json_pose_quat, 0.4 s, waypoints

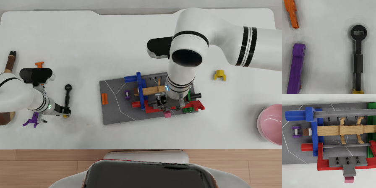R 246 -76 218, -18 -1 -98, 12 -99 -1, 33. L 257 313 47, -4 1 -100, -3 -100 0, 32. Camera 145 3 861, 22 1 -98, -2 -100 -2
{"right": {"position": [0.246, -0.076, 0.218], "rotation": [0.002, 0.994, 0.061, -0.089], "gripper": 0.033}, "left": {"position": [0.257, 0.313, 0.047], "rotation": [0.002, -1.000, 0.013, 0.022], "gripper": 0.032}}

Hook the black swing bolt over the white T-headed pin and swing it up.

{"right": {"rotation": [0.002, 0.994, 0.062, -0.089], "gripper": 0.034}, "left": {"position": [0.260, 0.313, 0.030], "rotation": [0.003, -1.000, 0.011, 0.022], "gripper": 0.033}}
